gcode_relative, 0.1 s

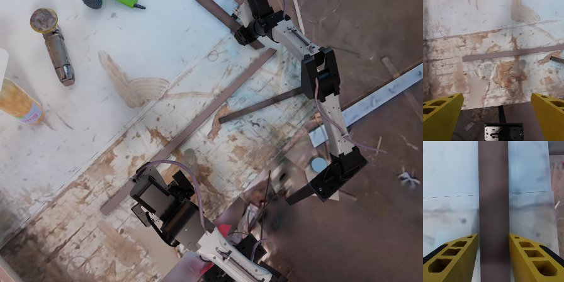R 604 -328 17, 51 6 -86, 10 -100 -2, 38. L 274 269 318, 49 0 -87, 0 -100 0, 91. Camera 93 246 1276, 20 -17 -97, -64 -77 0

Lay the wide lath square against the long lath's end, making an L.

T1 G91 G1 X-0.6 Y0.0 Z0.0 A0.0 B0.0 C0.0 S0.0
T2 G91 G1 X0.0 Y0.0 Z0.0 A0.0 B0.0 C0.0 S92.4
